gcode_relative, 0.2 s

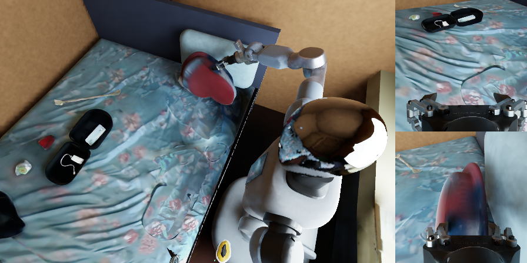R 512 -713 224, 76 4 -65, -10 -98 -17, 65. L 337 369 240, 68 -37 -64, -48 -88 0, 103. Camera 182 307 1266, 20 -45 -87, -92 -40 0

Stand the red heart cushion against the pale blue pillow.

T1 G91 G1 X-0.5 Y-4.8 Z-1.9 A0.0 B0.0 C0.0 S27.2
